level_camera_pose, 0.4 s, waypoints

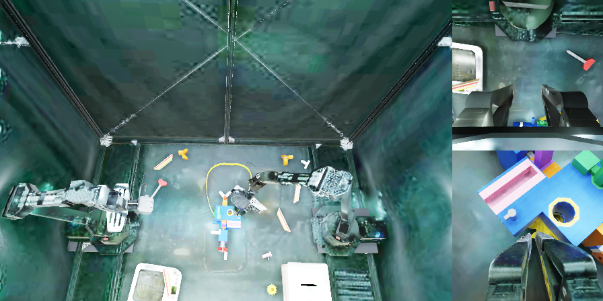R 78 1207 293, -46 71 -54, -76 0 65, 2. L -315 954 230, 8 100 1, -1 -1 100, 33. Camera 1231, 2 90 44, 100 -2 0
R519802323454571446424500565002 L421738307508600501499499600033

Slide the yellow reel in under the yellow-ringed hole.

R518801323453571447424499565002 L421738307508600501499499600035
